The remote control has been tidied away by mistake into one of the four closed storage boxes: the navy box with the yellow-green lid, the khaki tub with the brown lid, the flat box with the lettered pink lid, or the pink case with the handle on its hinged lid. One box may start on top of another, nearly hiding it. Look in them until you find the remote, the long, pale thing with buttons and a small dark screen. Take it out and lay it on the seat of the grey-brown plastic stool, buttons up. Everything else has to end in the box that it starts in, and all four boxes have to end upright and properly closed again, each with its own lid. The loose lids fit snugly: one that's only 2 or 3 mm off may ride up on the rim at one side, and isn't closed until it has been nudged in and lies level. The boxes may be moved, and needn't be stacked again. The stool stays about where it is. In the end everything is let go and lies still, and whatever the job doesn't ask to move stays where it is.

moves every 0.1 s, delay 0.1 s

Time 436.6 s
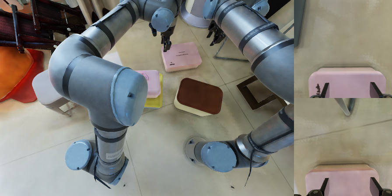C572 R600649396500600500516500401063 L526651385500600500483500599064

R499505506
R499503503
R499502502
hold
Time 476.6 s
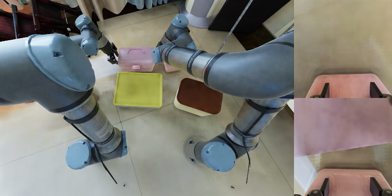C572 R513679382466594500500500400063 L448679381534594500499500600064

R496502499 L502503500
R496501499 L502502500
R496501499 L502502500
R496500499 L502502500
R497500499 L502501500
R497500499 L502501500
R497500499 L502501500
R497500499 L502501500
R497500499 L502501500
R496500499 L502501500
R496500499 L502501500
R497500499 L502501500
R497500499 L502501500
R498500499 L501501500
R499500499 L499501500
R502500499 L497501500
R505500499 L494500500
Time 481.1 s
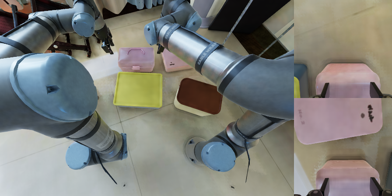C572 R517650382489599499501499400063 L444650381511599500499501600064

R498479500501500489500 L500479500500500511500
R499481500501500491500 L500482501500500510500
R499486500500500493500 L501486501500500507500
R499490500500500496500 L501491501501500504500
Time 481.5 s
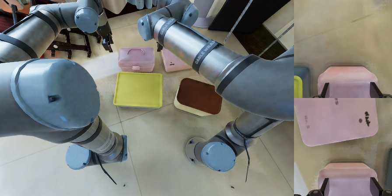C572 R517646382498600500501500400063 L444646381502600499499501600064

R499494500 L501494501
R499497500 L501496501
R498499500 L501497501
L500498501
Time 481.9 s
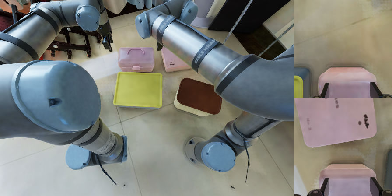C572 R517644382500600500501500400063 L444645381500600500499500600064

hold
hold
hold
hold
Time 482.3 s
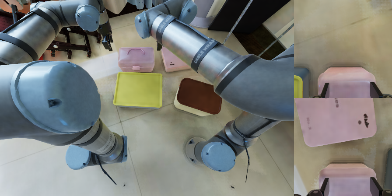C572 R516644382500600500501500400063 L444644381500600500499500600064

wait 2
L500498492
L499493471499501500500
L498488441499502500500
L497487408499503500500
L498490380500504500500
L499494400500504500500
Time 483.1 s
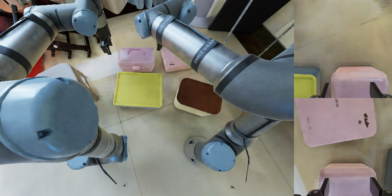C572 R516644382500600500501500400063 L444641366500600500501500600064

L500502391500504500500
L502510391500504500500
L503515394500503500500
L503516411
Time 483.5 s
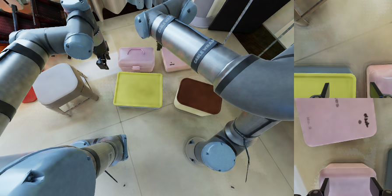C572 R516644382500600500501500400063 L444641343500600500504500600064

L502514438
L501510462
L501506480
L500503491
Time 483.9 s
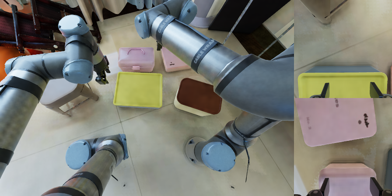C572 R517645382500600500501500400063 L445644325500600500506500600064

L500502496
L500501498
hold
hold
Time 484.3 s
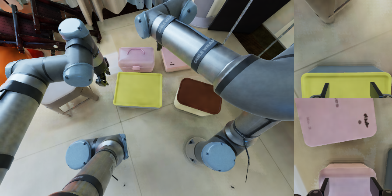C572 R517645382500600500501500400063 L445645324500600500506500600064

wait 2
R500497492
R499493473
R500487443500502500500
R502484411
R508485383500504500500
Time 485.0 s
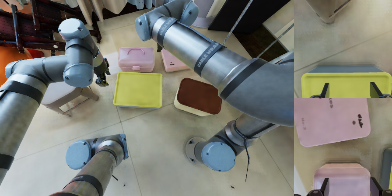C572 R517643373500600499500499400063 L445645324500600500506500600064

R517491365500504500500
R516496391500504500500
R524504390500503500500
R529512397501503500500
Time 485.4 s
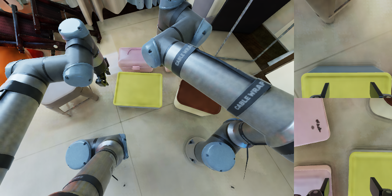C572 R520640344500600499497499400063 L445645324500600500506500600064

R531517403501503500500
R528517421
R520513447
R512509469
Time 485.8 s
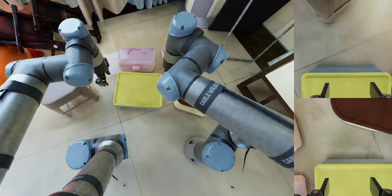C572 R527643323500600500494500400063 L445645324500600500506500600064

R506505484
R503503492
R501501497
hold
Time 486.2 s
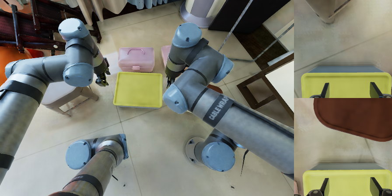C572 R528645319500600500494500400063 L445645324500600500506500600064

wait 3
R500506500 L500506500
R500512500 L499512500
R500514500 L499514500
R500518500 L499518500
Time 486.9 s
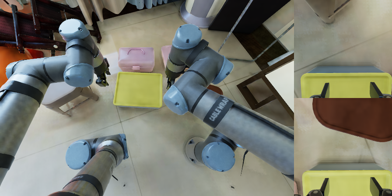C572 R528646319500600501494501400063 L445646324500600500506500600064

R500520500 L499520500
R499522500 L499522500
R499523500 L499523500
R499523500 L499523500
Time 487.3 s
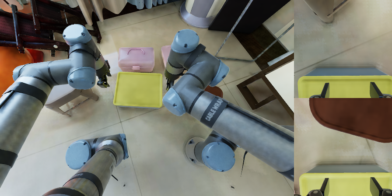C572 R528651319500600501494501400063 L444651324500600500506500600064

R500518500 L499518500
R500517500 L499516500
R500516500 L499515500
R500515500 L499515500
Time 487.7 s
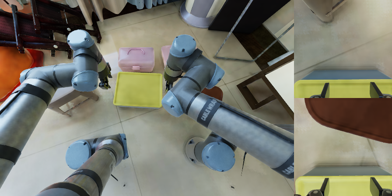C572 R528655319500600501494501400063 L444655324500600500506500600064

R500515500 L499515500
R500514500 L499514500
R500513500 L499513500
R500512500 L500512500
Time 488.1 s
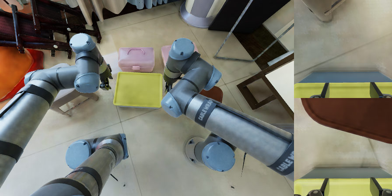C572 R528658319500600501494501400063 L444658324500600500506500600064

R500511499 L500511500
R500510499 L500510500
R500509499 L500509500
R500508500 L500507500
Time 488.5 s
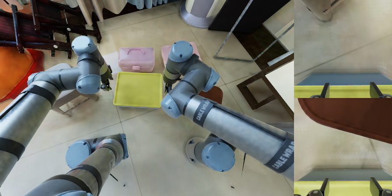C572 R528661319500600501494501400063 L444661324500600500506500600064

R500507500 L500506500
R500507500 L499506499
R500506500 L499506499
R500506500 L499506499
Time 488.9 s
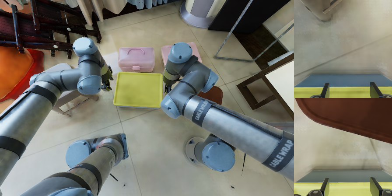C572 R528662319500600501494501400063 L444662324500600500506500600064

R500505500 L499505500
R500505500 L500505500
R500505500 L500505500
R500505500 L500505500
